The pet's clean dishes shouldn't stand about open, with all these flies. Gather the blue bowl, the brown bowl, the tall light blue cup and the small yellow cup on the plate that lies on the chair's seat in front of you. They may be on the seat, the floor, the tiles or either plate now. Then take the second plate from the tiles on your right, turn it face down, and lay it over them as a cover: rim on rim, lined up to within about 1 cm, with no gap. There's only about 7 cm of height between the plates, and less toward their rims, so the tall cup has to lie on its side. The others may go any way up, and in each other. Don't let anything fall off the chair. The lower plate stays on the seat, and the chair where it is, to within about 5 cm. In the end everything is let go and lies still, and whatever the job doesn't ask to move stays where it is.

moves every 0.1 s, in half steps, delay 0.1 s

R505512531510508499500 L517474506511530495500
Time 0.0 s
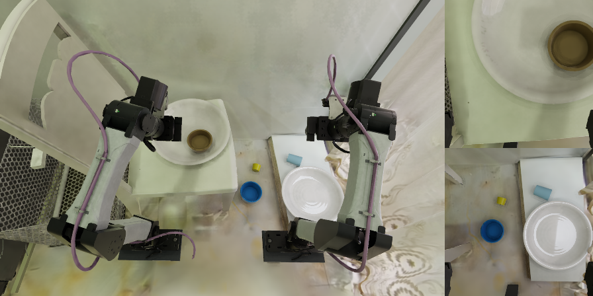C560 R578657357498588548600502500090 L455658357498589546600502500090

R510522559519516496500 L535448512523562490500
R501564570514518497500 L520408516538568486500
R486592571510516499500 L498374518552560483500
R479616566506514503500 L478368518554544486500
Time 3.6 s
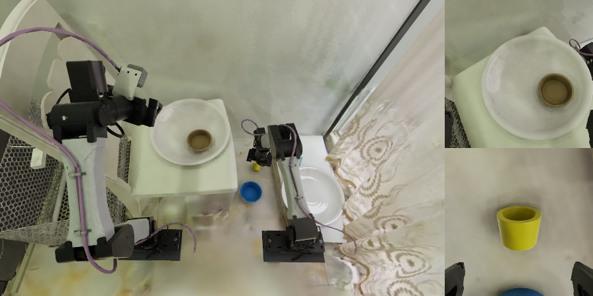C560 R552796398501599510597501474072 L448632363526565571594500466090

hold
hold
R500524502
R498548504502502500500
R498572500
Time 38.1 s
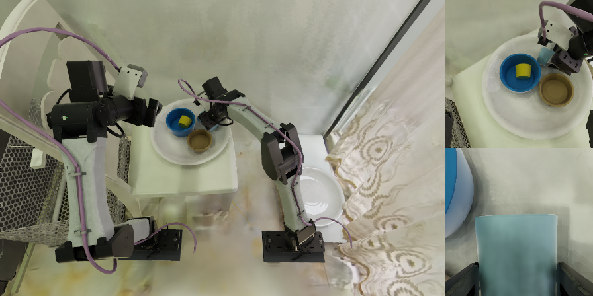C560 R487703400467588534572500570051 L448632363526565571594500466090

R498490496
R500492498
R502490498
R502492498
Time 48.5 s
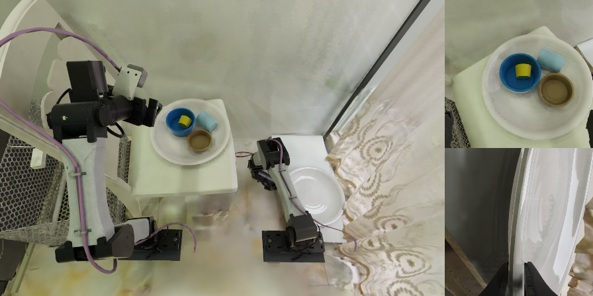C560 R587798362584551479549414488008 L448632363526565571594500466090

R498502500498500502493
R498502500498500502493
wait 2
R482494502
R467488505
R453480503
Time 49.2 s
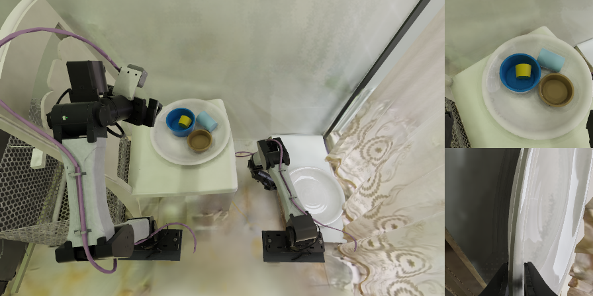C560 R587798363584551479549414488008 L448632363526565571594500466090

R441474502
R436460497
R438448495
R442432496500506500493
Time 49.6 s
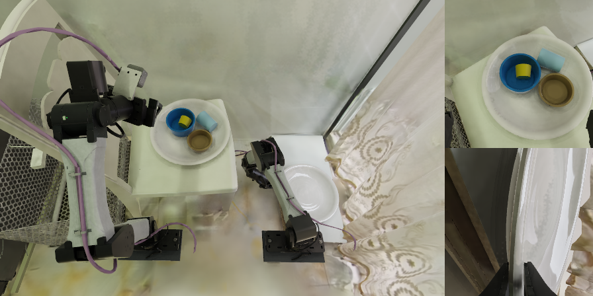C560 R579796364584551481550414491008 L448632363526565571594500466090

R443416502500508500493
R451408511502508498493
R461404512503506494493
R481416508501504490493
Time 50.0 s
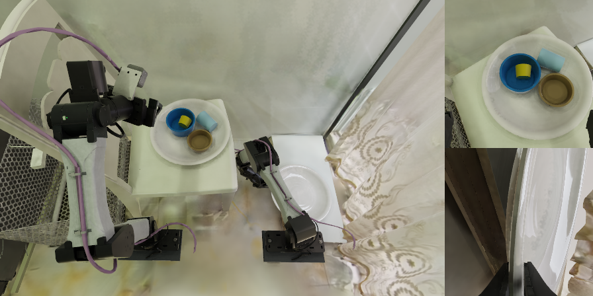C560 R570793364581555480554417489008 L448632363526565571594500466090

R496426502497502488493
R504434498496502485493
R508436499496500485493
R508436501497500486493
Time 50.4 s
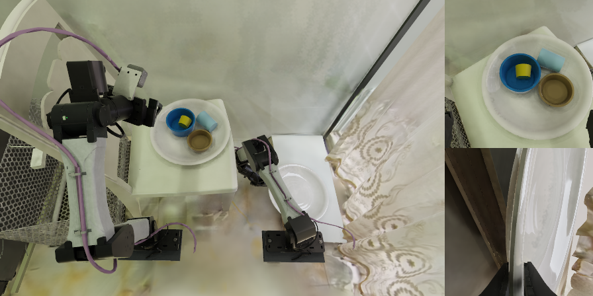C560 R568791364580557479555418488008 L448632363526565571594500466090

R508438503497498486493
R508442505497498486493
R508454503495496487493
R508468497493496487493
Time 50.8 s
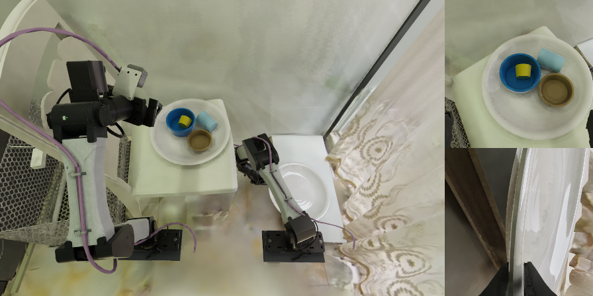C560 R568786365580556478554417486008 L448632363526565571594500466090

R509480493493496489493
R507488493493496493493
R504496498
hold
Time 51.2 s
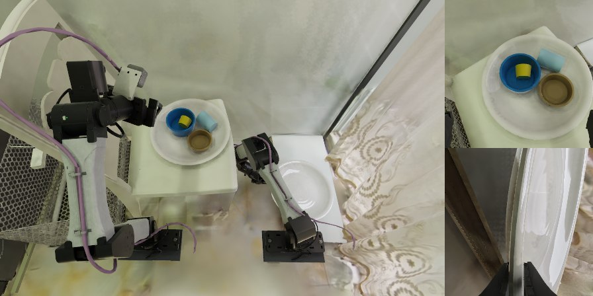C560 R569782365583551478550414489008 L448632363526565571594500466090

R500504500
R500506500
R500506500
R500506500
R500506500
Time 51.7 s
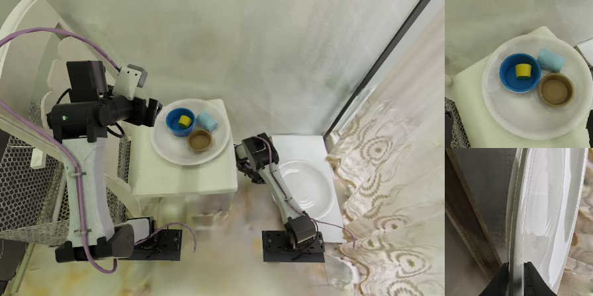C560 R569782365584551479549414489008 L448632363526565571594500466090

R500506498
R500506498
R500506498
R500506498
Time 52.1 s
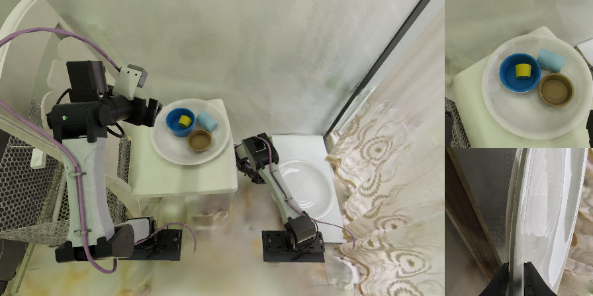C560 R569782365584551479550414490008 L448632363526565571594500466090

R500506498
R500506498
R500506498
R500486500505506513493
R502466502508512523493
R499444508511516533493
R491432527518520542493
R486422541525524551493
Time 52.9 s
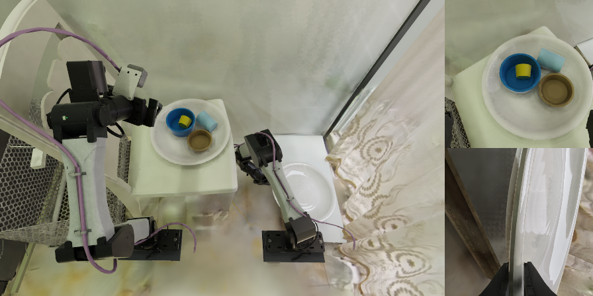C560 R570777362579556476555417489008 L448632363526565571594500466090

R484418535526526557493
R483414528526528561493
R483412526528530561493
R481412528530530561493
